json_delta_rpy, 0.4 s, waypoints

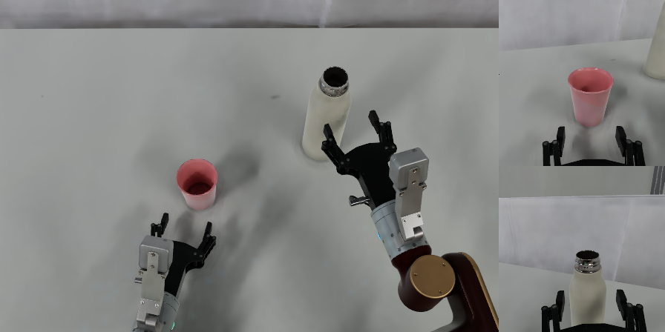R 550 -80 194, 94 34 -1, 34 -94 0, 66. L 441 175 44, 94 -19 -28, -20 -98 0, 66. Camera 86 64 1043, 42 1 -91, 2 -100 0

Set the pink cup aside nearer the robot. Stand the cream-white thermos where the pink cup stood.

{"right": {"position": {"x": 62.8, "y": 24.3, "z": 3.0}, "rotation": {"roll": 0.0, "pitch": -0.2, "yaw": 0.1}}, "left": {"position": {"x": 65.5, "y": -15.0, "z": -13.5}, "rotation": {"roll": -0.1, "pitch": 0.0, "yaw": 0.1}}}
